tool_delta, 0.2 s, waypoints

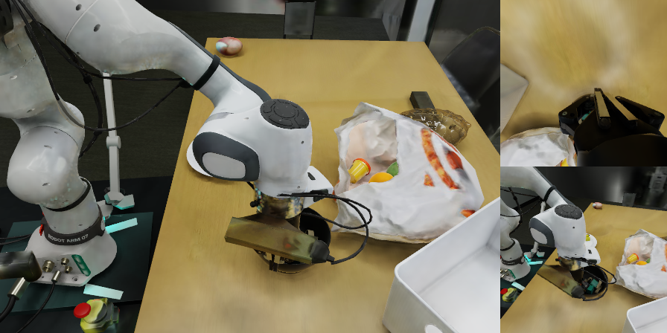R 52 667 498, 0 100 0, -95 0 33, 5. Camera 752, 0 65 76, 100 -1 0

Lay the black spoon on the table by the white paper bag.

R500501499500500500495
